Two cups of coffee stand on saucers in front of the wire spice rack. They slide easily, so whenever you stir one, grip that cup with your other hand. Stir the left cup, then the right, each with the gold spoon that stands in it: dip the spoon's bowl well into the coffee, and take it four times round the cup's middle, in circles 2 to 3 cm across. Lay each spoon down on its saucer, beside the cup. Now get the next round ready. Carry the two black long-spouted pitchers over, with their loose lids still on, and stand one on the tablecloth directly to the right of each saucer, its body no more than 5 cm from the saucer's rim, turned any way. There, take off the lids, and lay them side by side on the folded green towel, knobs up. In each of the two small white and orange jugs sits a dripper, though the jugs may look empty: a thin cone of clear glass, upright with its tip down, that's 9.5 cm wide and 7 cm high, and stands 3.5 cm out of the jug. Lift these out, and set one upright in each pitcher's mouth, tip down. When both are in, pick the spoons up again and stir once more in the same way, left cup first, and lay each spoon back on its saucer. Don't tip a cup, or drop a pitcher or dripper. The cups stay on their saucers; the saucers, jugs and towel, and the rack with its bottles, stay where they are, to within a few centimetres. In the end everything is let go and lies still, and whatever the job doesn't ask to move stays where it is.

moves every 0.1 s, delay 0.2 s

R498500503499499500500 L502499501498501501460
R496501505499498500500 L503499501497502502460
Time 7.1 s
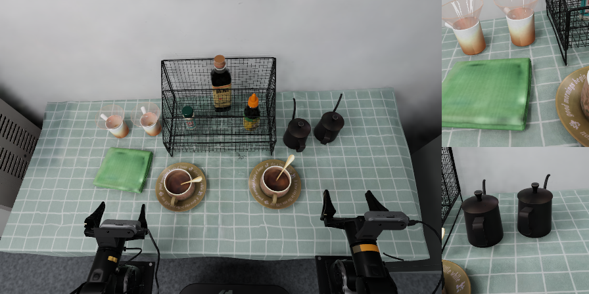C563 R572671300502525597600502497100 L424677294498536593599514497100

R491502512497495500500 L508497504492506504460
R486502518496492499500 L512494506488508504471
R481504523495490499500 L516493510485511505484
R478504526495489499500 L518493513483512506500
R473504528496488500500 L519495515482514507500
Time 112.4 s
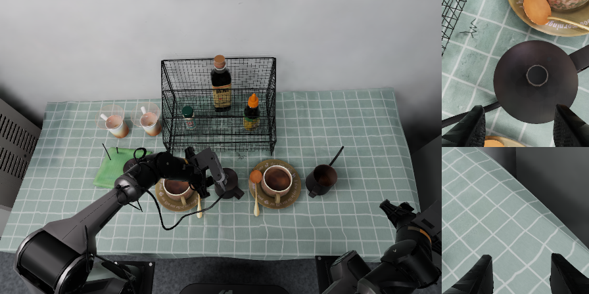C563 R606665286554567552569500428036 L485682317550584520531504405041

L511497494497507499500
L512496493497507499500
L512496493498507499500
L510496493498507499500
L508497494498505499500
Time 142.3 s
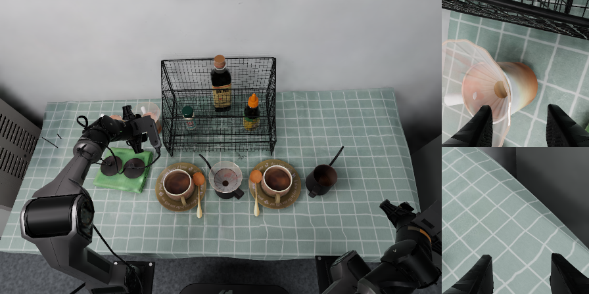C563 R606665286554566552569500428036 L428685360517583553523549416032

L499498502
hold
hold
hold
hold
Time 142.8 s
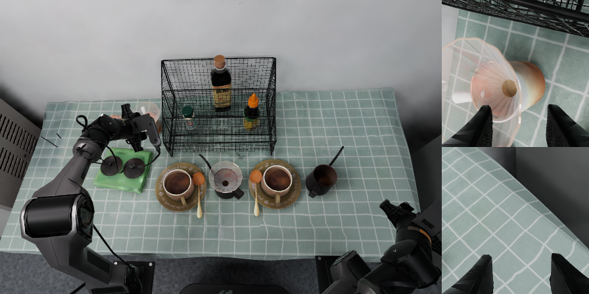C563 R606665286554566552569500428036 L428685361516582554524550417032

L500502501
L500504503
L501509507
L502513510
L504514511
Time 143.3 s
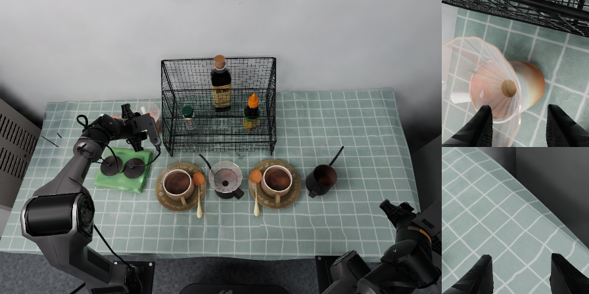C563 R606665286554566552569500428036 L427686361516583554525549417032

L504513510
L505508507
L505504505
L505501503
L505500502
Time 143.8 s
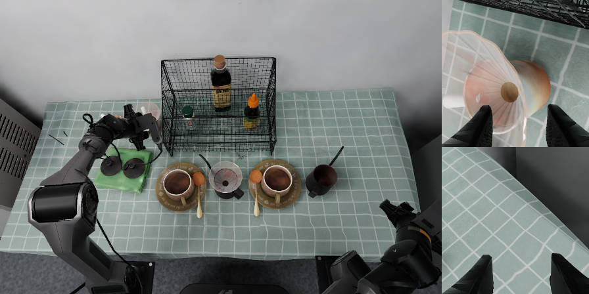C563 R606665286554566552569500428036 L427691365515583554526549417032

L505499501
L505499500
L505499500
L505499500
L504500500501501500468
L503500500501501500468
L501500500501500500483
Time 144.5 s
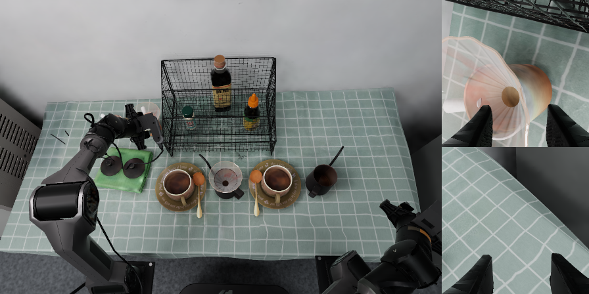C563 R606665286554566552569500428036 L428691365516582554525550417011

hold
hold
hold
L500499499
L500497499
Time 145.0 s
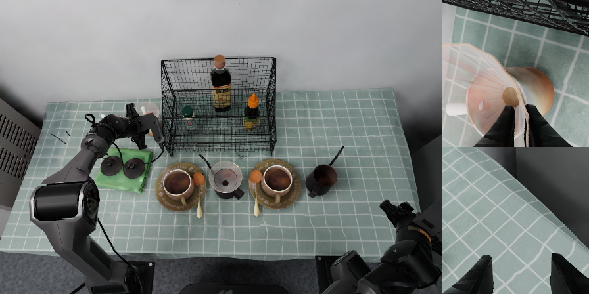C563 R606665286554566552569500428036 L428691366516582555525551417005

L500488499
L501479498
L501471498
L500465500
L500471501
L499479500
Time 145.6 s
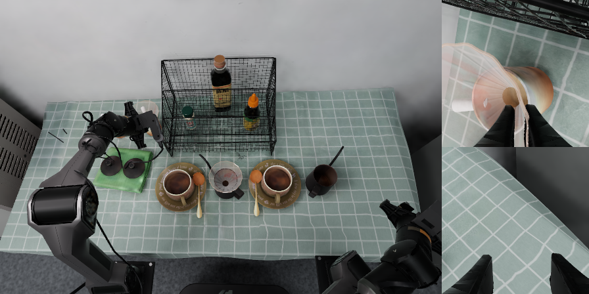C563 R606665286554566552569500428036 L428686365516582554526550417005

L499488500
L499491501
L499492502
L498492502
L498492502
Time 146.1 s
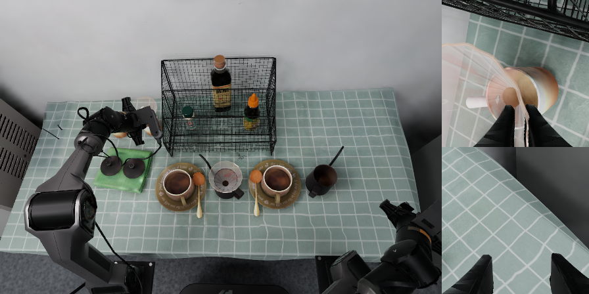C563 R606665286554566552569500428036 L428682365516583554525549417005

L499492502
L499493501
L499496500
L499498500
hold
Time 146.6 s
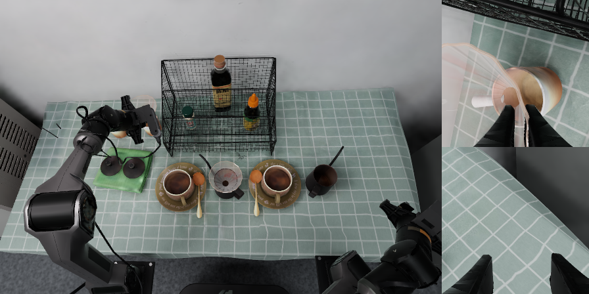C563 R606665286554566552569500428036 L428680365516582555525550417005

hold
L501495497500501500496
L503490495500502500496
L508476487500504500496
L513465480500506500496
L522458474500508500496
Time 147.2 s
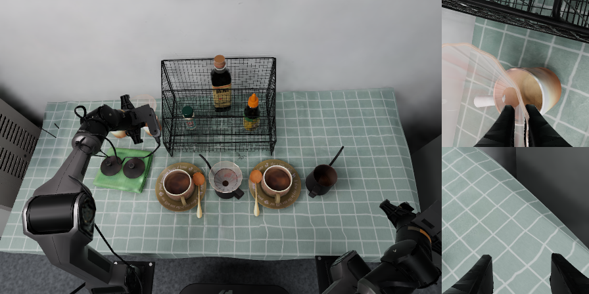C563 R606665286554566552569500428036 L429677364517582554523550417005

L531457471499510500496
L536466474499510500496
L537475477499510500496
L534482481499509500496
L536487484499509500496
